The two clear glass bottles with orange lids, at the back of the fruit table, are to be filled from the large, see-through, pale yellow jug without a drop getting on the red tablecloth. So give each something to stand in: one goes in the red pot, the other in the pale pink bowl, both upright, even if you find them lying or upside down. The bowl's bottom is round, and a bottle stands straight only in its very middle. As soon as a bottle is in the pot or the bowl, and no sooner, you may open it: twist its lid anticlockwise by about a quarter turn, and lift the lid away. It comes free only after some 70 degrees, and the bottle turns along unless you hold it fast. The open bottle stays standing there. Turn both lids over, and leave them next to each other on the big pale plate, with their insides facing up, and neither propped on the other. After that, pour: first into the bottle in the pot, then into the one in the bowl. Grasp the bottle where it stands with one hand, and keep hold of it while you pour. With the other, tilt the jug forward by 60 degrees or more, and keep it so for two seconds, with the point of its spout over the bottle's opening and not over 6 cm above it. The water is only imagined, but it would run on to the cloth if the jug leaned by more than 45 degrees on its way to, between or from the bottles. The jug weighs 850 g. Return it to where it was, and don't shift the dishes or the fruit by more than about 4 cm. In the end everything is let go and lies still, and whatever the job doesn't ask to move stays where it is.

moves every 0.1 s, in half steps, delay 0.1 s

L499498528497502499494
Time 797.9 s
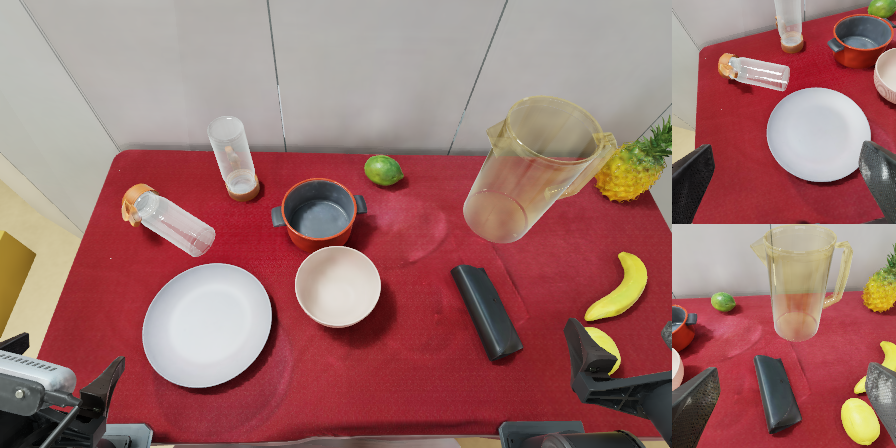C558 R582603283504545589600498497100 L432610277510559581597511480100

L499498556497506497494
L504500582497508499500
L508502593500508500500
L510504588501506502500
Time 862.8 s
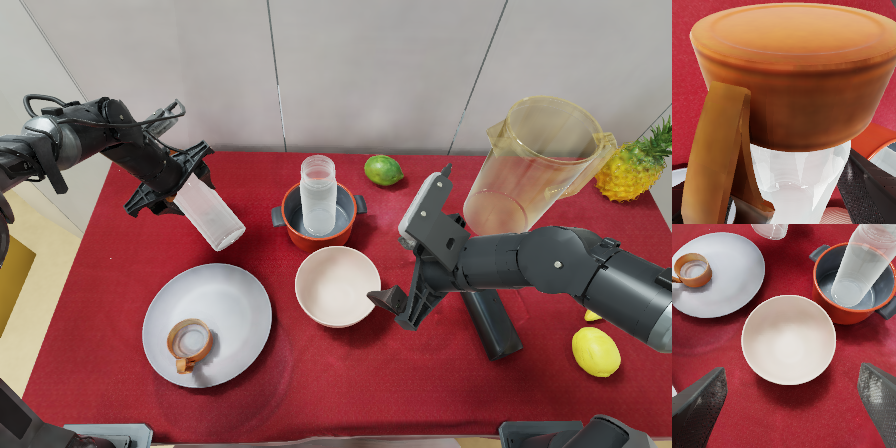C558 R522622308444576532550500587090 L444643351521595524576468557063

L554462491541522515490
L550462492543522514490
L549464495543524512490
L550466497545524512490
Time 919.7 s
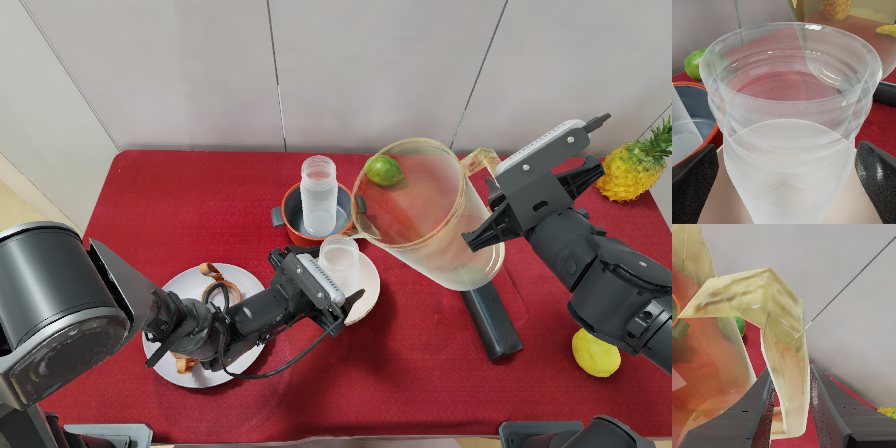C558 R558600332492544589579448533022 L508647319571536560565499424094

L501506502
L500506500499500503460
L498506501499500503460
L498506501499500503471
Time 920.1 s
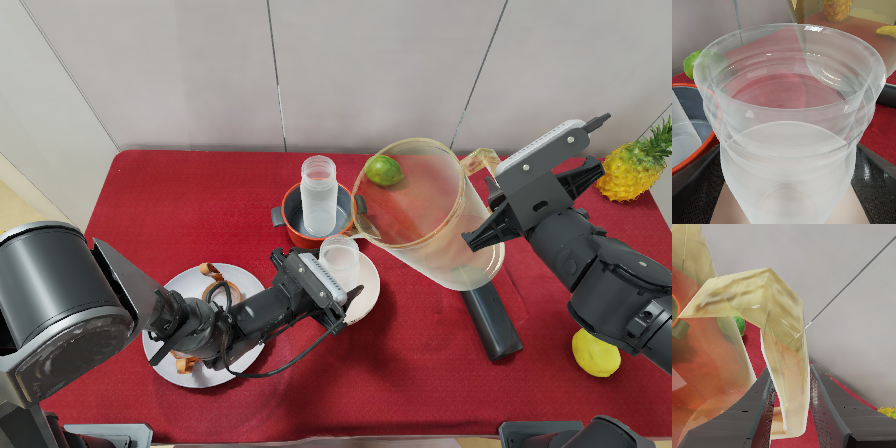C558 R558600332492544589579448533022 L508647319571536560565499424072

L498504501499500503490
L498504501499500503490
L498504501499500503490
R497492503501498496490 L497504499
R494484506500496489490 L497504499
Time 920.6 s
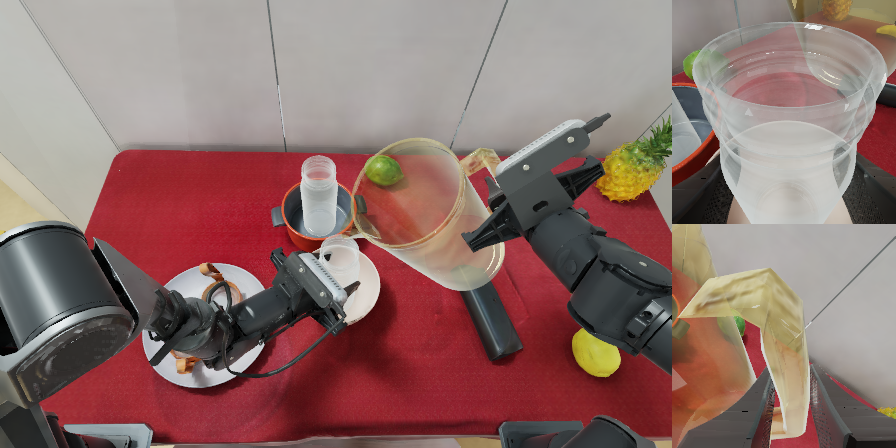C558 R558600332492544589578447533022 L508647319571536560565499424063

R486470509503494480490 L497504499
R481460513506492475490 L497504499
R475456513506492470490
R471454513507492466490 L499504498
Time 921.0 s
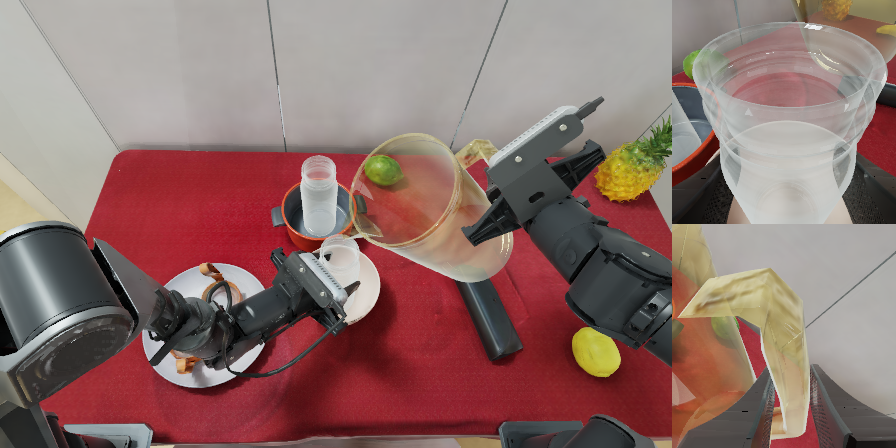C558 R556595333493542590572439534022 L508647319571536560565499424063

R467456510506494464490
R467456508508494463490
R469460507510494462490
R469460509511492460490
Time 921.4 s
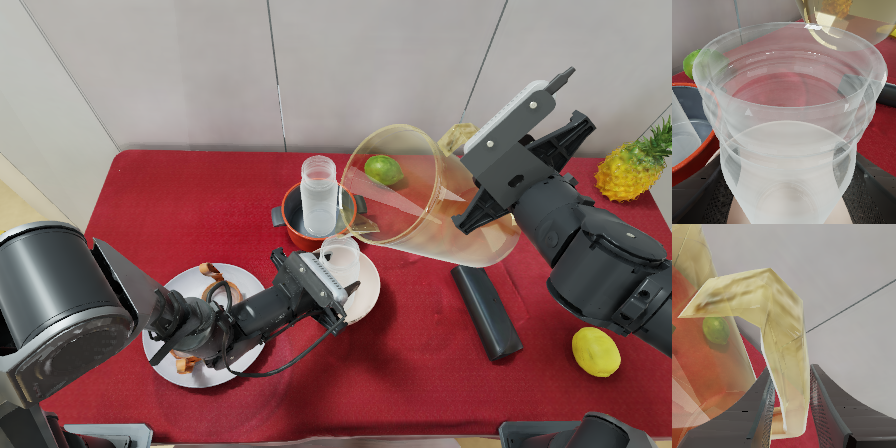C558 R550587334495540591562429534022 L508647319571537560565499424063

R469462509510492458490
R473464508510494458490
R479472507509496465490
R485478505509496467490
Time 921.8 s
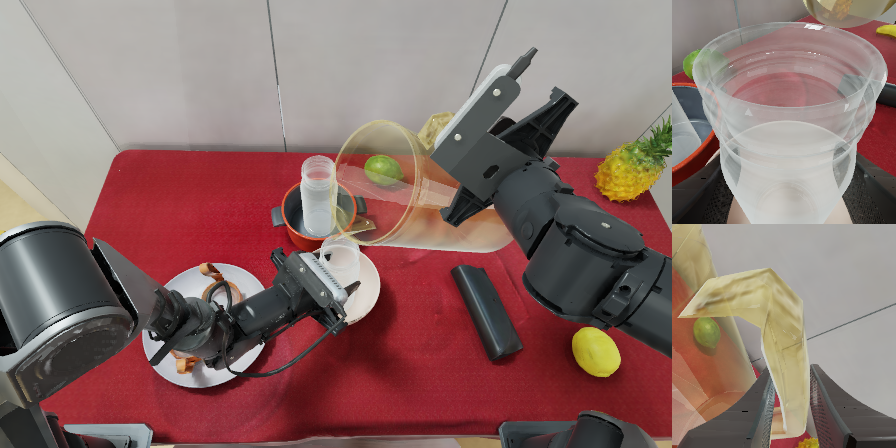C558 R544581334497537593551421534022 L508647319571537560565499424063

R488482507510496469490
R489484506510496469490
R490484508508498469490
R492484507508498469490
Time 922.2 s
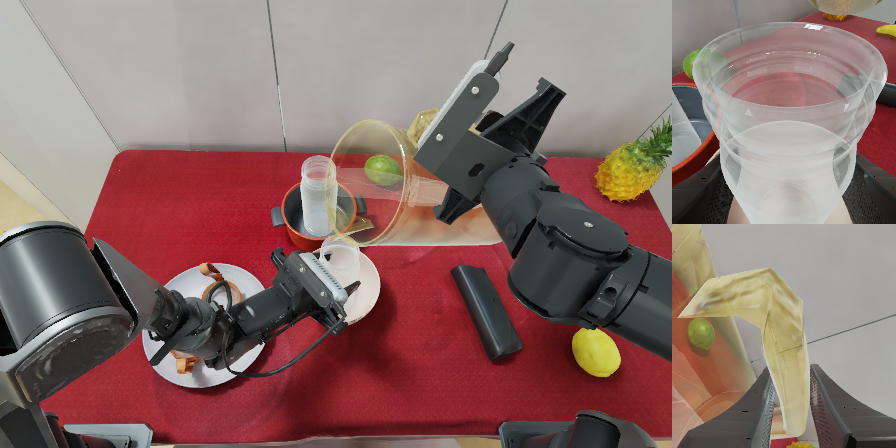C558 R541579334497535594545417533022 L508647319571537560565499424063

R492484507508498469490
R493484505509498467490
R498488505508498469490
R503492508508498474490
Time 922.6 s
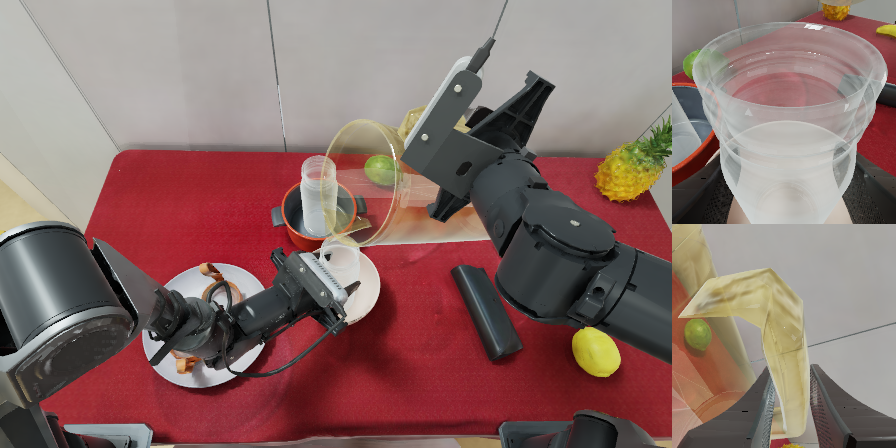C558 R538577334498534594541415532022 L508647319571537560565499424063

R505494509506500476490
R507496508506500476490
R507494508506500476490
R507494508506500476490
R506496506505500479490
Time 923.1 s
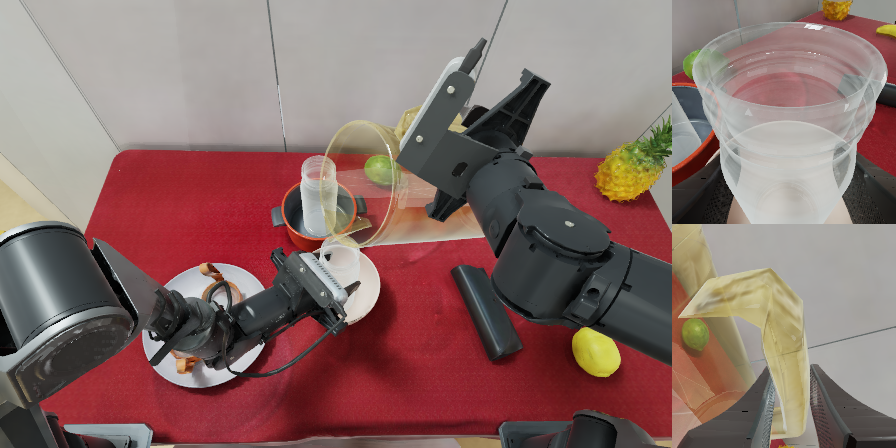C558 R538577334498533594538413531022 L508647319571537560565499424063

R506496504503500486490
R503498503502500493490
hold
hold
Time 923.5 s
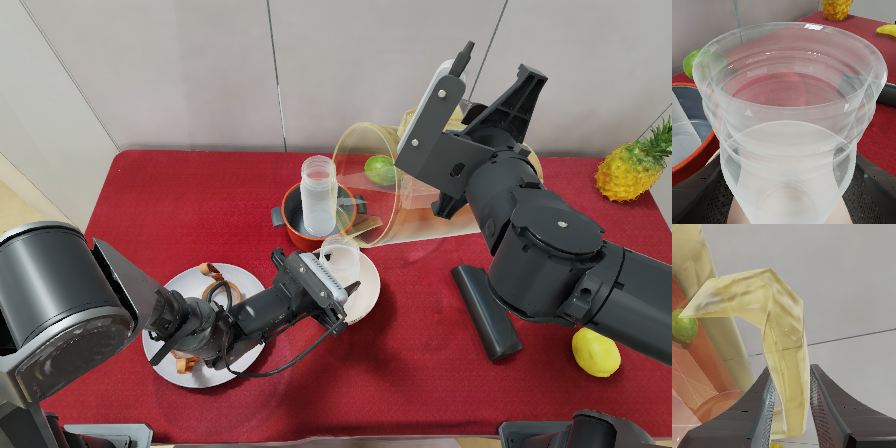C558 R539576335500531595531410530022 L508647319571537560565499424063

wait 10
R510508498496500506490
R523516498492502513490
R537528497489504523490
R547538496488506532490
R549544493486506537490
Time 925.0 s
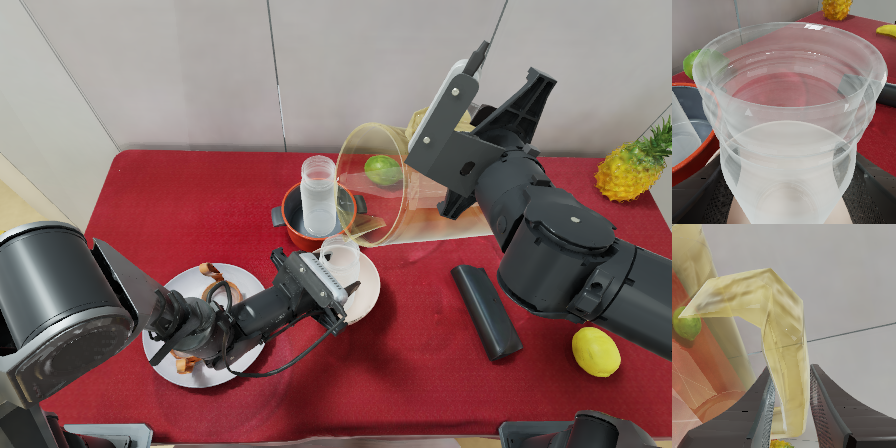C558 R542579336500534594536412532022 L508647319571537560565499424063

R546548492487508541490
R539548490488506545490
R535550490487506547490
R529550487488506549490
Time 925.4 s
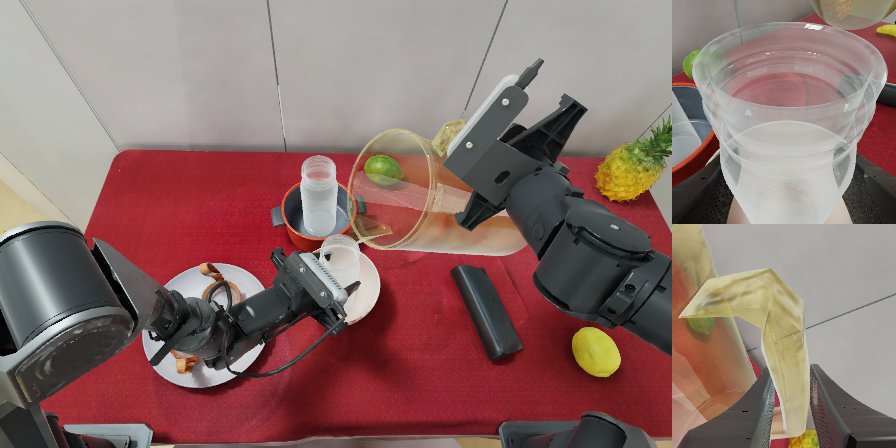C558 R551586335499540592550421534022 L508647319571537560565499424063

R527548486489508551490
R524544489491508552490
R521538494492510554490
R527528509496514555490 L500500500500500500537
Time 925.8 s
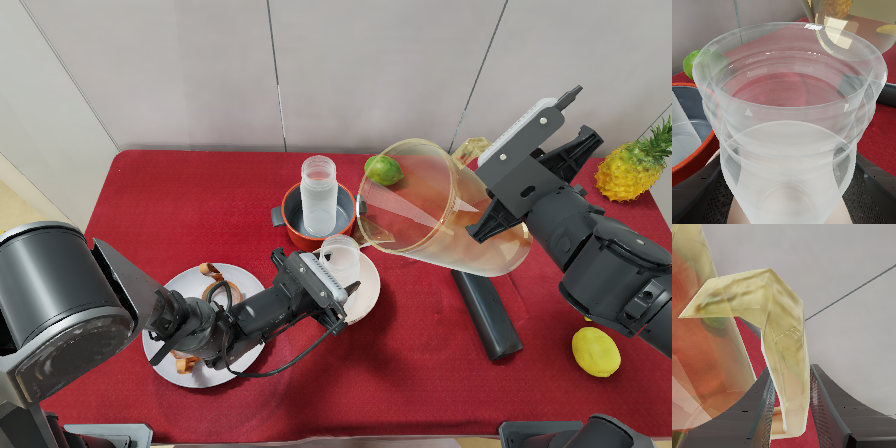C558 R558595334497544590564432536022 L508647319571537560565499424063

R532520524499518556490 L500500500500500500537
R540506541500522553490 L501494502503500497526
R544498552502522548490 L506482506506500494507
R537494550503518544490 L506480506506500494500
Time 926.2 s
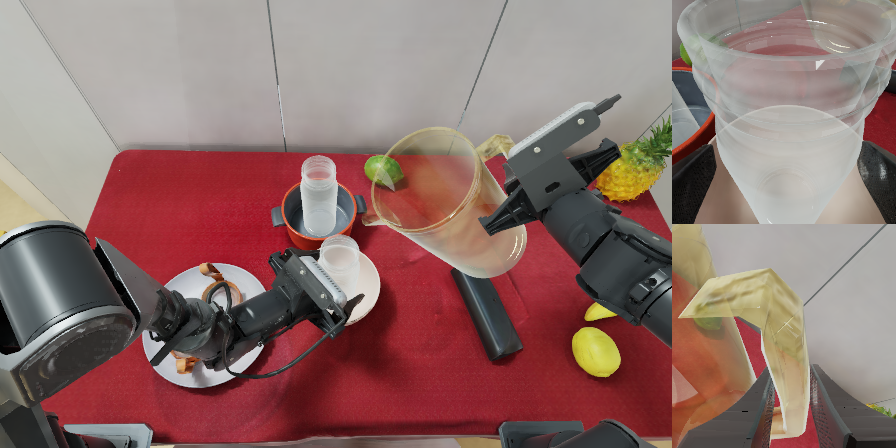C558 R567600339499545590577443529022 L507650319570541559565499424098

R539492550506518547490 L497476499506500494500
R542492551507518549490 L488474490504500494500
R538490546507518549490 L484474485
R542494545508518550490 L475468479
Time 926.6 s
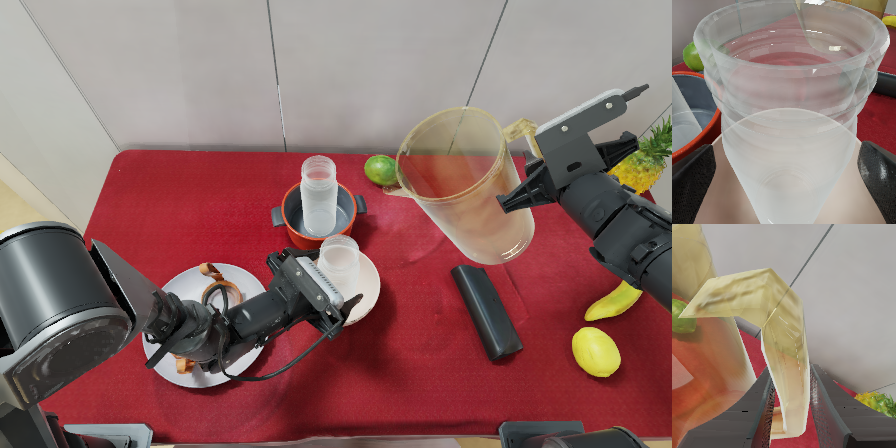C558 R577602347504545589583449522022 L506649318570539559565499424098

R548498544508518552490 L469464473
R544496539508516552490 L469464473
R546500539510516556490 L463462469
R548500538510514558490 L459458464
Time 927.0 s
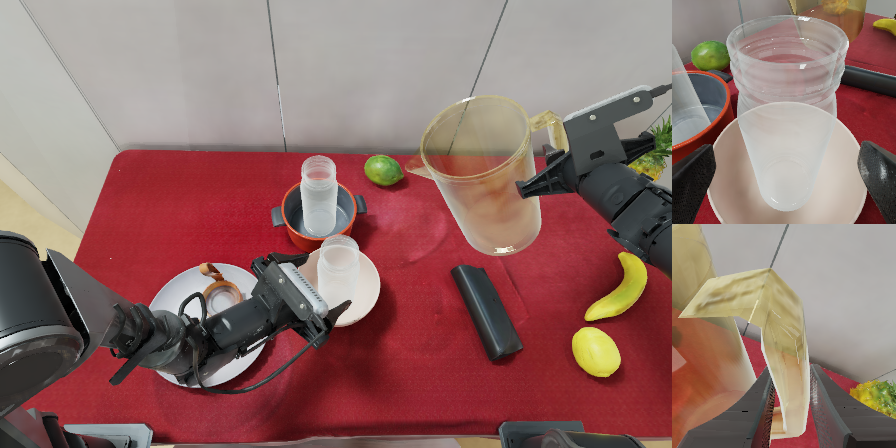C558 R587606353506546588589457517022 L501644313570539560565499424098

R541496536512514557490 L460462466
R545498535513514559490 L466472470
R549500535513512559490 L472480474
R544496533513512559490 L477486478
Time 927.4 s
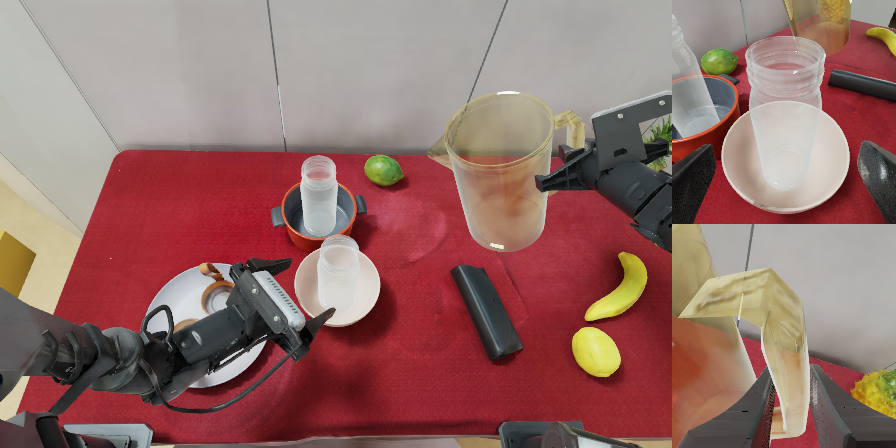C558 R598612357504548588593467514022 L494639308571537560565499424098

R548498534513510559490 L486492486
R551498535514510561490 L494496494
R539490531515510558490 L497498497
R541492530517508558490
